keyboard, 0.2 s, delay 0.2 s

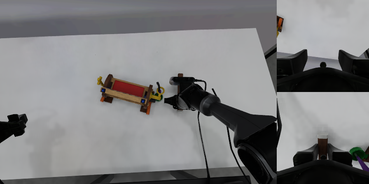R 176 737 190, 8 99 13, -99 7 8, 21. L -351 491 76, -10 87 49, -97 2 -25, 65. Camera 774, 0 95 31, 100 0 0

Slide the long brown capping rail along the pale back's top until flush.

R> d4 r28 s15 i2 q13 l2 x14 L> x1
